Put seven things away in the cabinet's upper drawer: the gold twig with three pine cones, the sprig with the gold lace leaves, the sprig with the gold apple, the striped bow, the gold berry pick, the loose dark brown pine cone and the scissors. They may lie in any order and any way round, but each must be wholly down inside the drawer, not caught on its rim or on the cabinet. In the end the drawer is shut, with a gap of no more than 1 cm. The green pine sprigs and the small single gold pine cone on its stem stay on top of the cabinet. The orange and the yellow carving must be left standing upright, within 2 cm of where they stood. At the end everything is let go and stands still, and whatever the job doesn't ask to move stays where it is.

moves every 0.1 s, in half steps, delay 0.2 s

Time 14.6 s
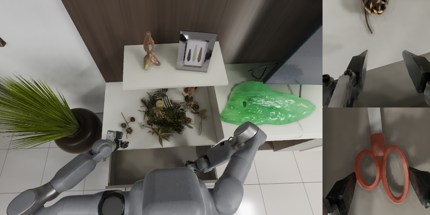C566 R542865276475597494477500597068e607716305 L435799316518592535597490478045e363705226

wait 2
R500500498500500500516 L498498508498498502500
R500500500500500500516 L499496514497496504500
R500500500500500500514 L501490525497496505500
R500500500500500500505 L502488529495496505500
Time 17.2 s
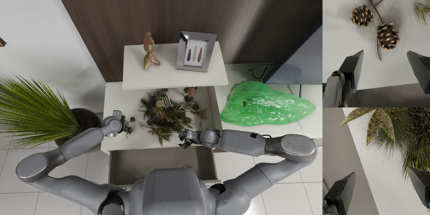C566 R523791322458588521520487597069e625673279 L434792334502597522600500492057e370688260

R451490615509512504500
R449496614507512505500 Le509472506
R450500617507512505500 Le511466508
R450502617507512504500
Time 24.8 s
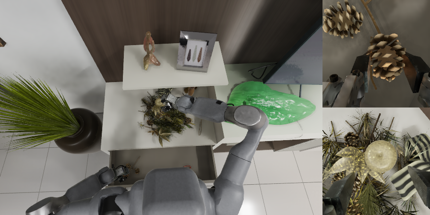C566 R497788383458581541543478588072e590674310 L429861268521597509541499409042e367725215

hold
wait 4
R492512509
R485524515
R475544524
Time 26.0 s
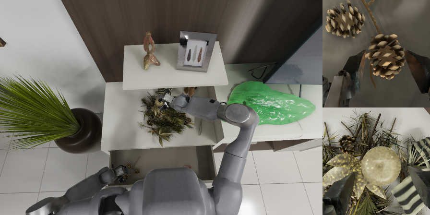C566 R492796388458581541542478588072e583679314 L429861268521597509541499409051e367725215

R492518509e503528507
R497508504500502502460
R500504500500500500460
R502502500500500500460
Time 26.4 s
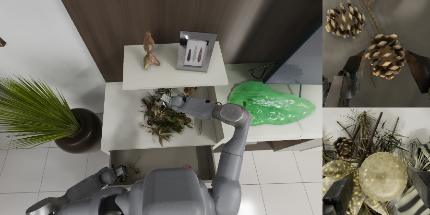C566 R489801391457581541542478588068e580685317 L429861268521597509541499409051e367725215

R502502500500500500460
R502502500500500500460
R502502500500500500460
R500502500500500500460
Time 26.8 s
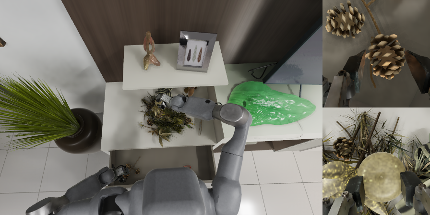C566 R489801391457581541542478588042e580685317 L429861268521597509541499409051e367725215

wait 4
R500498500
R500494500
R500490500
R502488500
R500488500
R500492502
R498494502
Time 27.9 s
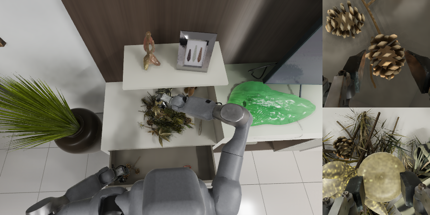C566 R489801391457581541542478588041e581685317 L429861268521597509541499409051e367725215

R498494502
R500494502
R500494502
hold
hold
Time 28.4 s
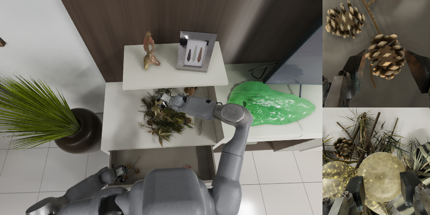C566 R489800391457581541542478588041e581685316 L429861268521597509541499409051e367725215

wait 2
R500488500
R498478500
R498454500
R498440498
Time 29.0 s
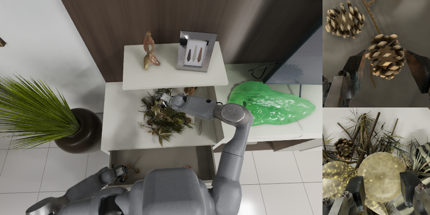C566 R489799390458581540542478588041e581684316 L429861268521597509541499409051e367725215

R500432488
R501434474
R500450469
R499462473
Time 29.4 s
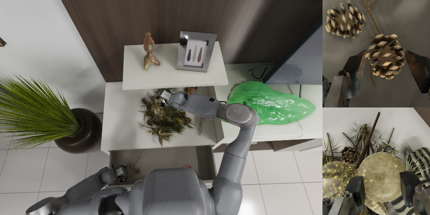C566 R489787388458581540542478588041e584677313 L429861268521597509541499409051e367725215

R501482484
R501494496
hold
hold
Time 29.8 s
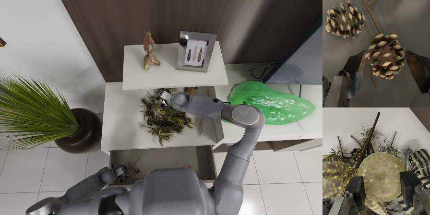C566 R489781384457581540542478588041e587673310 L429861268521597509541499409051e367725215

R511500478500496500490
R520500453500492500490
R533500417500486500490
R542502392500482500490
R548502381500480500490
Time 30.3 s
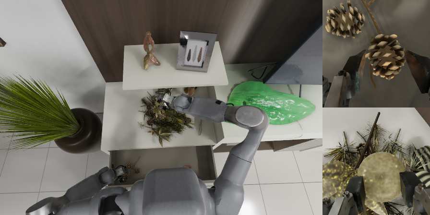C566 R491781377456581539538478590041e592671308 L429861268521597509541499409051e367725215

R547502377498480500490
R547506377498480502490
R545508376498480502490e582514435
R547516377495482503490e583526433
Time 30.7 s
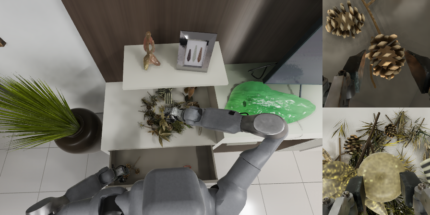C566 R500781354451581533525477594041e606669297 L429861268521597509541499409051e367725215

R544518380495482505490
R543526384495482505490
R541530386493482505490
R541538386491482506490e566552425
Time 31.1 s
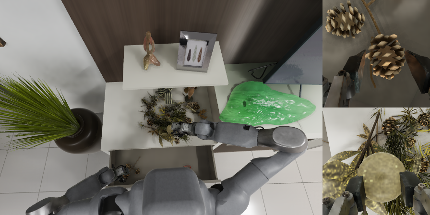C566 R510784331445580524511479597041e622673284 L429861268521597509541499409051e367725215

R542542390491484506490e567562420
R540550394490488508490
R535556397491486506490
R528574420495492503490
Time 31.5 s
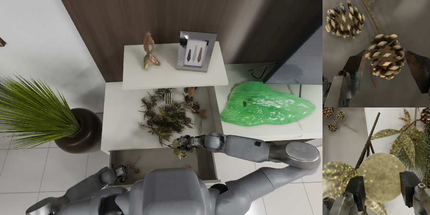C566 R518792309440579513498483598041e633682270 L429861268521597509541499409051e367725215

R522588443e504538509
R514612460499504496490
R506626479504508491490
R502638480504506491490
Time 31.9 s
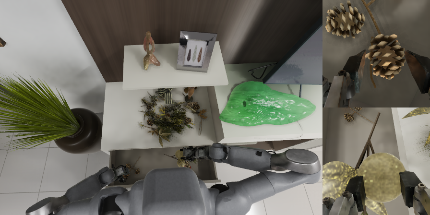C566 R523807297438578510494482598041e636690267 L429861268521597509541499409051e367725215

R501644476502504492490e452598588
R502636480e457602563
R501626484498500498490
R500594490
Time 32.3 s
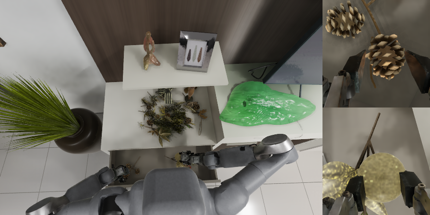C566 R524832296443580517498478597041e628703285 L429861268521597509541499409051e367725215

R500566488
R499536494
R504526493
R508520489498500498523
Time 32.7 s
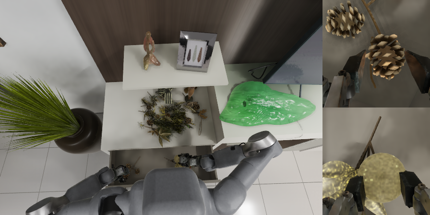C566 R523847295443580518499477597041e622715292 L429861268521597509541499409051e367725215

R511516488499500496523
R511512488497500495520
R501504494498500500507
R499502496
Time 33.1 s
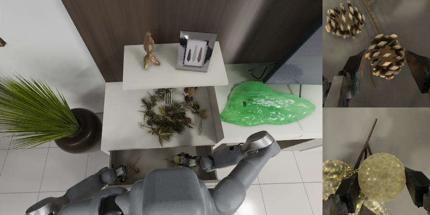C566 R524850295444581518499477597059e621717293 L429861268521597509541499409051e367725215

hold
hold
hold
hold
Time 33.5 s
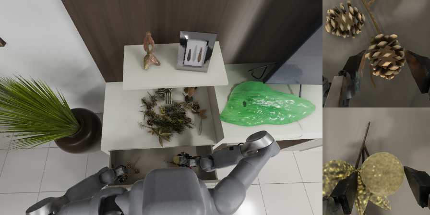C566 R523850294444581517498478598063e621717293 L429861268521597509541499409051e367725215

R507480495 L496480499
R513462495 L495460497
R523426496496506501500 L495426503502504500500
R527400497491512504500 L499402506
R522380504482528511500 L505386524500512498500
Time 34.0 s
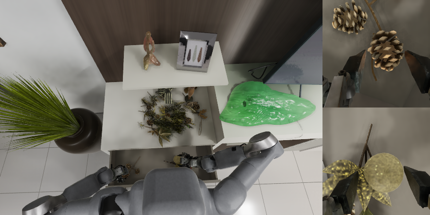C566 R525847293444581517498478598063e623714291 L427857267521597509541499409051e366720217

R515374509473540513500e581450339 L512382533500518498500
R512384523475542511500e568480332 L515380548502520498500
R511396537482544509500 L516382550502520500500
R518412551485548501491 L520394563504520501500
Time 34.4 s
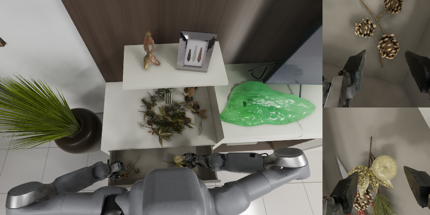C566 R531824291443581514519497598063e638701266 L428833272522597507534499406051e365691232

R523420560489554496491 L526404573504520499500e524432521
R531430578487556491484 L532420586504518499490e513470529
R538438585484556489488 L536432595504520501490
R547450601493562476483 L545448611506522501482
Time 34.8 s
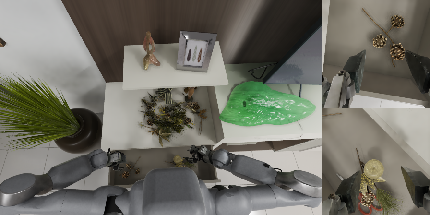C566 R537809300451585522555510583054e644702245 L432812285524597504521499402050e370674240

R548456605500566467488 L551458624506522501487
R546464595500566469483 L556464627504522501482
R546466595499564473488e446450630 L556468629504524501487
R539472591500554482491 L553472623504524501489
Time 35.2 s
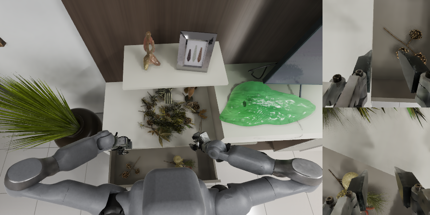C566 R546802315474591531585506553037e641697257 L441803303524597503508501400034e372673252

R532480584496550489500 L548476618504520501494
R538484583495554493500 L546478615504520501500
R541484592497556493500 L546480615504520501500
R534490574497544495500 L538484595504516501500
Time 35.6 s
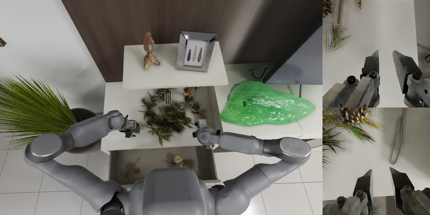C566 R556797333505595532600493506024e630688279 L454796330525597500489503401019e387667277

R525492560498534498500e482514529 L530488575504512501500
R514496531498518500500e496518511 L515494540502506500500
R500498512 L505498517
hold
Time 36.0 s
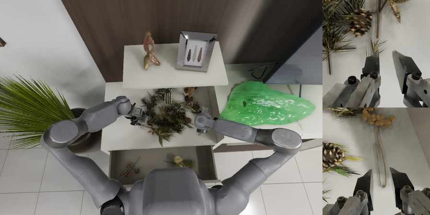C566 R563796346516595526597490477024e625687287 L461793346524597499478505403019e398666289

hold
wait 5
R503520505 L504516499
R506538509500498500500 L511532498500502500500
R514566513500496500500 L519558496500504502500
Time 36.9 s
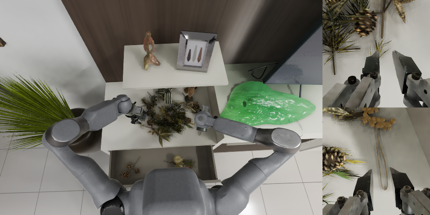C566 R563796347516595526597490476024e624689288 L461793347524597500477505403019e399667290

R517584516498494500500 L523574498
R518582512e497552514 L521574496498504502500
R514568511e498552510 L515566497
R507544505 L512552502
